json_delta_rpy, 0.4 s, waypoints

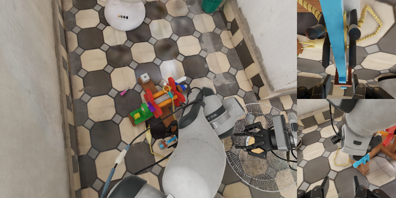R 277 -307 270, 16 73 -66, 92 -35 -16, 47. L 337 -51 145, -18 67 -72, -96 -29 -2, 43. Camera 308 115 1003, 27 -14 -95, -21 -97 8

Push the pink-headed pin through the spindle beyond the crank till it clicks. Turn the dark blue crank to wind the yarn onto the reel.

{"right": {"position": {"x": 57.7, "y": 3.8, "z": -20.1}, "rotation": {"roll": 2.9, "pitch": 16.9, "yaw": -10.6}, "grip": 0.49}, "left": {"position": {"x": 23.9, "y": -7.3, "z": 56.0}, "rotation": {"roll": -4.5, "pitch": -2.1, "yaw": 0.8}, "grip": 0.40}}
